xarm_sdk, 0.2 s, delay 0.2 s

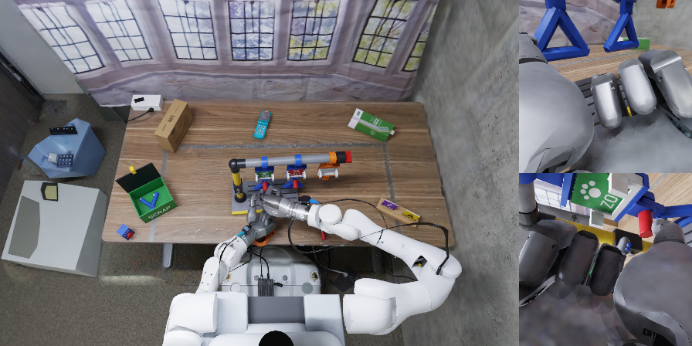R 449 22 202, 88 20 -42, 9 -96 -27, 34, tips -54 -138 239, -51 -181 238, -21 -141 139, -5 -146 136, 10 -155 126. L 460 34 103, 86 -25 44, 6 -81 -58, 81, tips -57 118 230, -58 213 230, -19 148 133, 3 148 132, 18 157 122. Camera -38 34 1387, 43 1 -90, -1 -100 -2
right.set_servo_cartesian([449.3, 22.2, 201.7, -147.7, -60.1, -23.2])
right.set_gripper_position(305)
right.move_thumb(-54.3, -137.9, 239.2)
right.move_index(-50.6, -181.1, 238.4)
right.move_middle(-21.2, -141.2, 138.6)
right.move_ring(-5.5, -146.1, 136.0)
right.move_little(9.7, -155.4, 126.1)
left.set_servo_cartesian([459.6, 34.0, 103.0, -53.2, -43.4, -133.5])
left.set_gripper_position(701)
left.move_thumb(-57.2, 117.7, 230.1)
left.move_index(-58.0, 213.0, 229.6)
left.move_middle(-19.0, 147.8, 133.2)
left.move_ring(2.6, 148.2, 132.1)
left.move_little(18.4, 156.7, 121.6)

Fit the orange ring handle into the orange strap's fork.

right.set_servo_cartesian([448.3, 22.9, 202.6, -147.6, -59.9, -23.2])
right.set_gripper_position(330)
right.move_index(-50.3, -180.4, 238.2)
left.set_servo_cartesian([432.9, 63.3, 125.4, -54.2, -38.9, -130.7])
left.set_gripper_position(720)
left.move_thumb(-57.1, 117.9, 230.1)
left.move_index(-57.9, 212.7, 229.6)
